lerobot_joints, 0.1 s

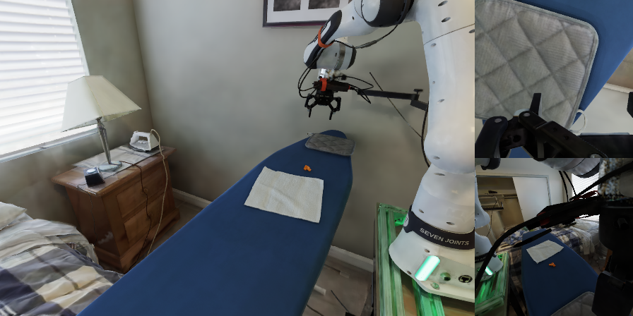R joints -28 23 -32 -103 18 124 10, 365 -533 122, 7 1 -100, 97 21 7, 87. Camera 209 596 434, 41 -80 -43, -89 -46 -1
{"j1.pos": -27.8, "j2.pos": 23.3, "j3.pos": -32.3, "j4.pos": -103.3, "j5.pos": 18.3, "j6.pos": 123.8, "j7.pos": 10.2, "grip.pos": 100}

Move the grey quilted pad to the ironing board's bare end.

{"j1.pos": -28.0, "j2.pos": 23.5, "j3.pos": -32.1, "j4.pos": -103.4, "j5.pos": 18.4, "j6.pos": 124.0, "j7.pos": 10.0, "grip.pos": 100}
